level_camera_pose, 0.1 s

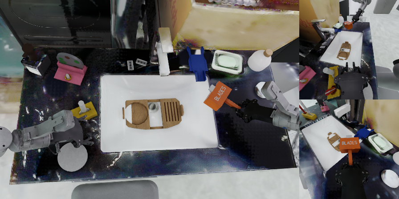R 414 787 278, -62 66 43, 57 2 82, 14. L -83 751 174, 81 51 28, 33 0 -94, 20. Camera 1012, 12 93 35, 99 -13 0
R604697320438566543557502582014 L479688293581551528533500406020

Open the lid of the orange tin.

R597696320434565537549501587000 L487688293583548528531500405013
